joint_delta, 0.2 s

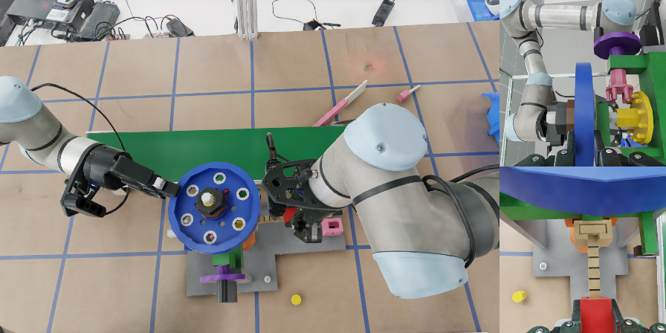R joints 105 -101 123 -116 -75 282, 339 -77 209, -1 27 -96, 100 4 0, 27. L joints -74 -109 -105 -153 40 -80, 364 124 299, -40 -91 10, 1 -11 -99, 19. Camera 179 -22 807, 41 3 -91, -2 -100 -5

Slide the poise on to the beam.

R510507496494499510473 L500500500500500500481
